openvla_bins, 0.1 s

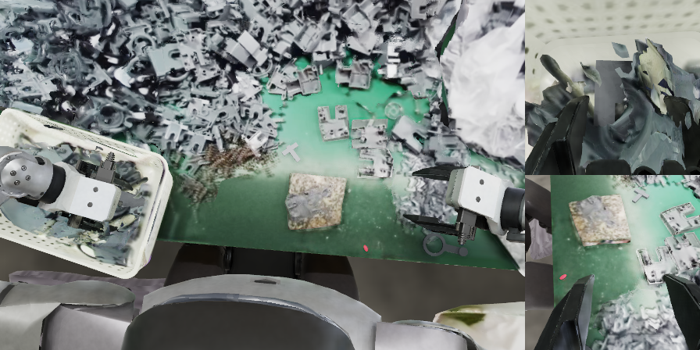R 203 27 642, -74 -10 66, 27 -95 16, 53. L -206 46 701, 52 31 79, -33 93 -15, 54. Camera 723, 0 -16 -99

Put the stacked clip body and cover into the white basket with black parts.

128 128 128 128 128 128 170 127 126 117 128 128 128 174
